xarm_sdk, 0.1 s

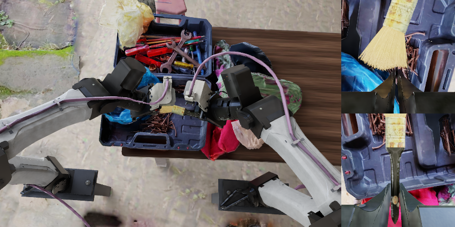R 207 -116 151, 16 65 -74, 98 -22 2, 12. L 218 25 126, 9 -69 -72, -99 -13 1, 2. Camera -40 -31 884, 32 1 -95, 7 -100 1
right.set_servo_cartesian([207.2, -115.9, 150.9, 178.4, -42.3, 78.3])
right.set_gripper_position(115)
left.set_servo_cartesian([218.5, 24.8, 125.9, 179.6, -44.2, -82.3])
left.set_gripper_position(24)

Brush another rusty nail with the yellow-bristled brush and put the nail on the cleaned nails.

right.set_servo_cartesian([201.9, -117.6, 137.1, 181.0, -41.0, 76.6])
right.set_gripper_position(0)
left.set_servo_cartesian([218.3, 25.0, 126.1, 179.5, -44.1, -82.2])
left.set_gripper_position(0)
